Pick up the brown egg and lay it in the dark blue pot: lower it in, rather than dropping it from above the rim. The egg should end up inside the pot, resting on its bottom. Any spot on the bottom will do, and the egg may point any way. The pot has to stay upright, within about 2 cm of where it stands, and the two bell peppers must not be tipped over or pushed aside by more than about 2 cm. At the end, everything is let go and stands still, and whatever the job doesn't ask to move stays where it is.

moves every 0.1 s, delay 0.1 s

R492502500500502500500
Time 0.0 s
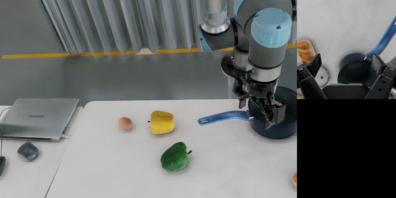C542 R531677408493600506555509417088

R471507501499509500500
R441515504499518499500
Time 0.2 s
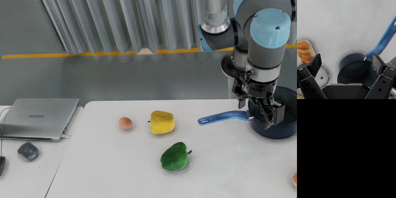C542 R529677408493600506553509416088

R411523512498528499500
R389530523498534499500
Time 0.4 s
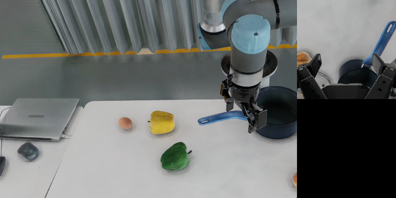C542 R517680409494600506542508410088

R374534537497539499500
R368537551497542499500
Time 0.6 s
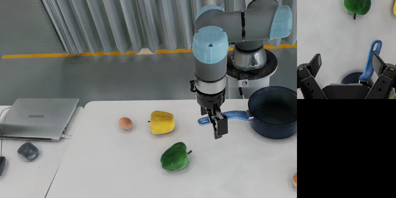C542 R495686414496600505520506402088

R368537566497543499500
R377536576497542499500
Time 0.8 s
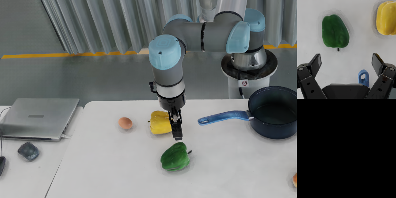C542 R471692424498600504493504400088

R393534581497538499500
R413530577497533500500
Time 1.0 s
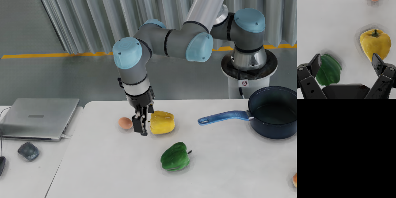C542 R448699438500600502467502406088

R436523565498525500500
R462514542499516500500
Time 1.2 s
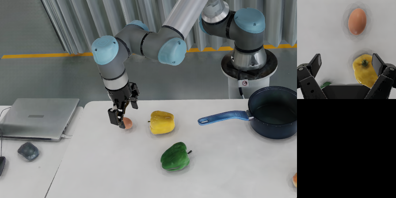C542 R433704452500600501449500414088

R484506519500507500500
R496502505
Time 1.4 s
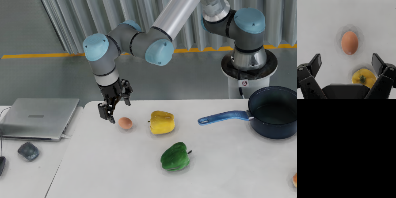C542 R427706459500600500441500419088

hold
hold
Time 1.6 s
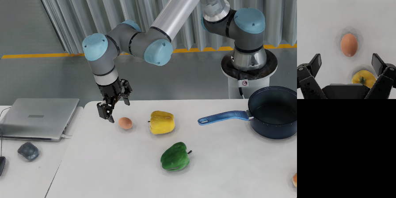C542 R426706460500600500441500419088

hold
R500506501
R501511501
R501514501
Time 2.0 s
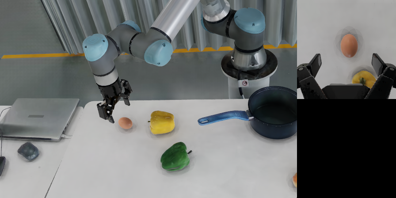C542 R426708460500600500441500419088

R501513501
R500512501
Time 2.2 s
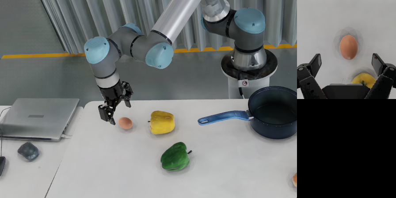C542 R426710460500600500441500420088

R500510501
R500508501
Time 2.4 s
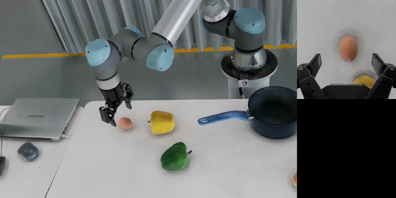C542 R427712460500600500441500420088

R501507501
R501507501
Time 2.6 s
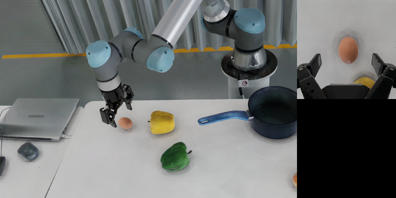C542 R427714460500600500441500420088

R500507500
R500506500
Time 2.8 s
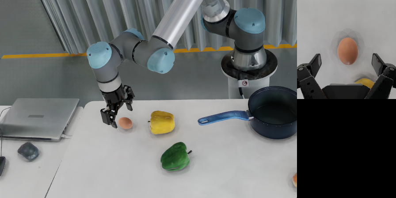C542 R427715461500600500441500420088

R500506500
R501505501
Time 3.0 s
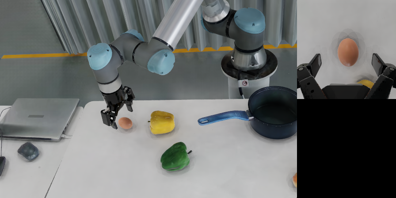C542 R427716461500600500441500420088

R500505500
R500504500
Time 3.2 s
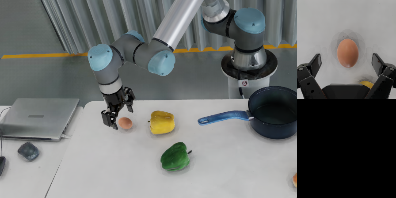C542 R427717461500600500441500420088

R500504500
R500503501
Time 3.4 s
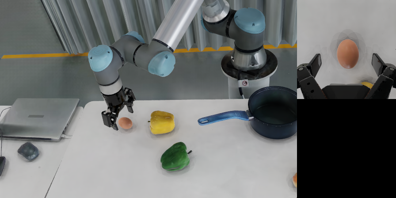C542 R427718461500600500441500420088

R500503500
R500503500
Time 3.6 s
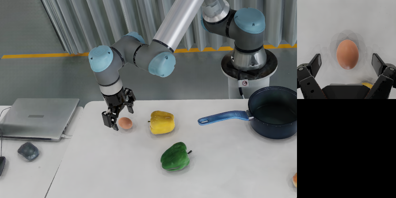C542 R427718461500600500441500420088

R500503500
R500503501
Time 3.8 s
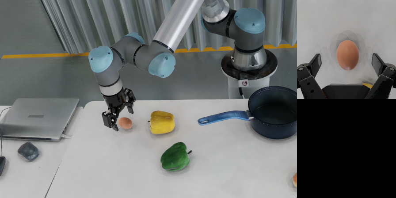C542 R427719461500600500441500420088

R500503500
R500503500
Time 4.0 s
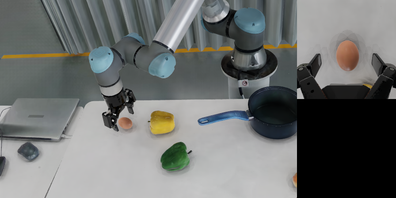C542 R427719461500600500441500420088

R501503500
R501503500
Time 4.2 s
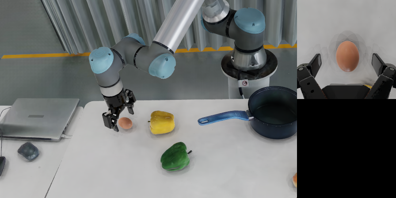C542 R427720461500600500441500420088

R501503500
R500502500
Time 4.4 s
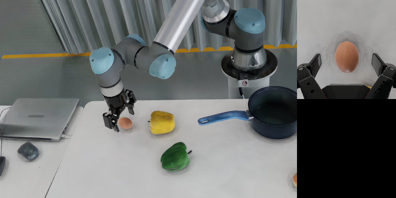C542 R427720461500600500441500420088

hold
hold
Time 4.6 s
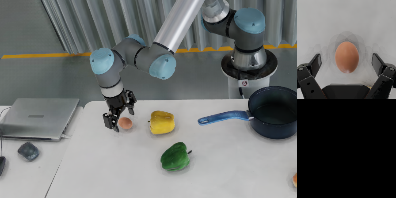C542 R427721461500600500441500420088

hold
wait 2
R500501500500500500460
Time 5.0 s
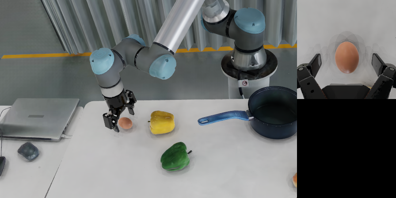C542 R427721461500600500441500420088

R500502500500500500460
R500501500500500500460
